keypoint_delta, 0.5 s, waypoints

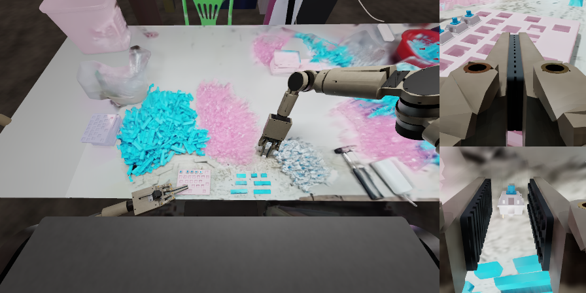R 197 618 247, -12 91 -39, 96 0 -29, 20. L -146 616 97, 91 20 36, 37 0 -93, 0. Base. Head 0 66. Camera 640, -1 91 41, 100 1 0

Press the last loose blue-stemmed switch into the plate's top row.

R500503500509499495490499501 L500500500500500499500500500 B500500500 E500500
